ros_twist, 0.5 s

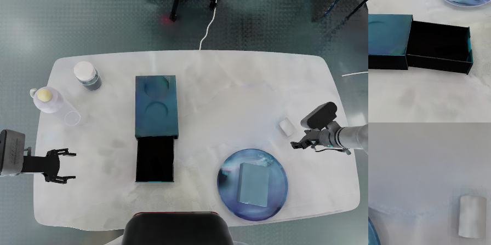R 331 -473 86, 22 0 -98, 61 -78 14, 63. L 232 295 133, 5 -62 -79, -100 -9 0, 64. Camera 150 0 853, 29 -7 -95, -1 -100 7

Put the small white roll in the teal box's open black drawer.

right_twist: {linear: {x: 0.038, y: -0.004, z: -0.012}, angular: {x: -0.03, y: -0.02, z: -0.15}}
right_gripper: {position: 0.064}
left_twist: {linear: {x: 0.000, y: 0.000, z: 0.000}, angular: {x: 0.00, y: 0.00, z: 0.00}}
left_gripper: {position: 0.064}
